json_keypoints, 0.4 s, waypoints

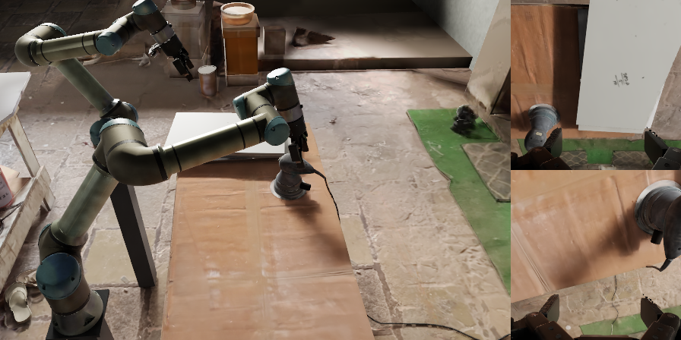R 754 -25 318, 30 -12 -95, 34 94 -1, 87. L 376 416 423, 47 2 -88, 1 100 3, 88. Camera 495 -1094 1212, 7 75 -65, 100 -9 0
{"right": {"points": [718.5, -10.5, 431.6, 735.8, -74.8, 318.4, 772.0, 25.8, 317.2]}, "left": {"points": [319.5, 413.5, 529.1, 376.1, 470.0, 424.7, 375.5, 362.5, 421.6]}}

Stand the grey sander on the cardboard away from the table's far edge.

{"right": {"points": [695.8, 172.2, 334.3, 717.2, 104.0, 223.9, 759.7, 202.9, 223.6]}}
